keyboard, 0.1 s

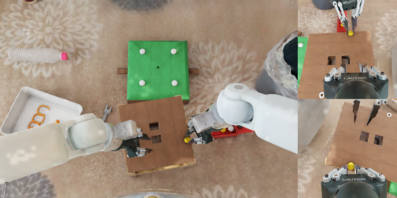R 129 1063 245, -31 95 -9, -41 -4 91, 19. L 2 1041 222, 52 85 8, 16 0 -99, 35. Camera 1238, 0 94 34, 100 0 0

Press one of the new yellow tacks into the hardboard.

R> z14 L> a14 r2 w3
